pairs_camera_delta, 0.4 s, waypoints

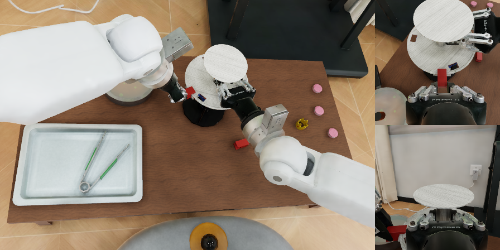R 82 -143 810, -40 -75 53, 91 -28 30, 26. L -12 -77 801, 27 16 95, 50 82 -29, 20. Camera 1068, 18 -41 -90

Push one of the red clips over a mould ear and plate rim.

R: rotation rx=-0.3 ry=-0.4 rz=+0.0 grip=-14 | L: position x=+2 y=+0 z=+0 rotation rx=+0.2 ry=+0.1 rz=-0.1 grip=+15
